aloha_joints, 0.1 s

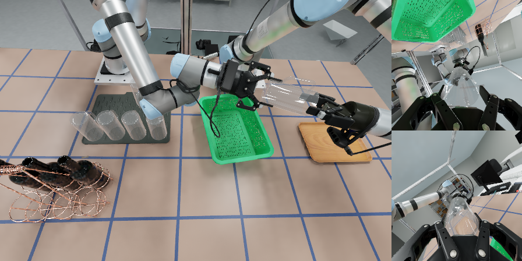R joints 122 -52 96 -223 -52 36, 481 287 352, 34 94 0, 73 -26 -63, 72. L joints -56 -124 -67 -167 53 21, 510 366 350, -33 -94 0, 88 -31 36, 87. Camera 819 22 710, -50 6 -86, 2 100 6
[-0.971, -2.172, -1.174, -2.910, 0.927, 0.362, 0.99, 2.136, -0.909, 1.678, -3.900, -0.915, 0.632, 0.82]

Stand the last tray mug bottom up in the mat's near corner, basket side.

[-0.943, -2.230, -1.080, -2.948, 0.956, 0.363, 1.00, 2.096, -0.988, 1.795, -3.905, -0.875, 0.632, 0.36]
